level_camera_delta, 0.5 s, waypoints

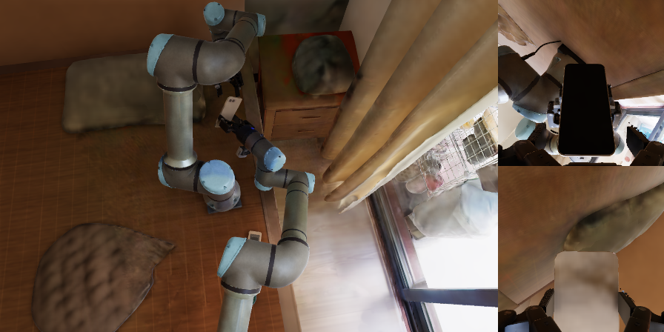R -88 1153 648, -60 30 74, -71 -62 -32, 72. L -77 1103 714, 14 32 -94, 72 62 32, 88. Camera 1284, 0 93 36, 100 0 0

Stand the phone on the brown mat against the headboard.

R499499500500500500459 L506515457500500500500
